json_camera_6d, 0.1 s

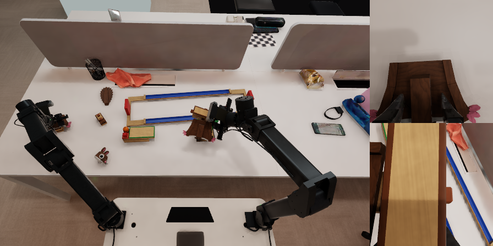R 109 -22 843, -67 -9 73, 29 -95 15, 31. L -661 0 1005, -19 6 98, 94 -28 20, 44. Camera 915, 2 -53 -85
{"right": {"position": [0.109, -0.022, 0.843], "rotation": [-0.680, -0.315, -0.662, 0.288, -0.945, 0.153], "gripper": 0.031}, "left": {"position": [-0.661, 0.000, 1.005], "rotation": [-0.284, -0.959, 0.005, 0.939, -0.277, 0.204], "gripper": 0.044}}

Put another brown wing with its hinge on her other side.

{"right": {"position": [0.109, -0.022, 0.843], "rotation": [-0.680, -0.315, -0.662, 0.288, -0.945, 0.154], "gripper": 0.000}, "left": {"position": [-0.661, 0.000, 1.005], "rotation": [-0.285, -0.959, 0.006, 0.939, -0.278, 0.205], "gripper": 0.040}}
